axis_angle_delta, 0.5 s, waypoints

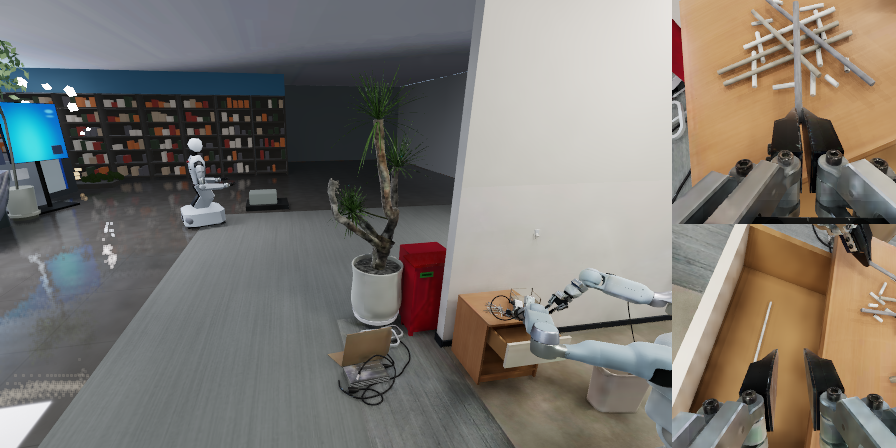R 602 56 461, 13 68 -73, 93 18 33, 18. L 695 225 410, 80 -15 -59, -36 -90 -26, 3. Camera -629 1500 1481, 93 -20 -32, -22 -98 0

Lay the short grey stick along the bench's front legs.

right position: 4.9 1.9 2.2; rotation: 0.22 -0.79 0.58 6.4; gripper: 1.8
left position: -2.6 -0.8 0.9; rotation: 0.38 -0.23 -0.90 26.6; gripper: 0.0
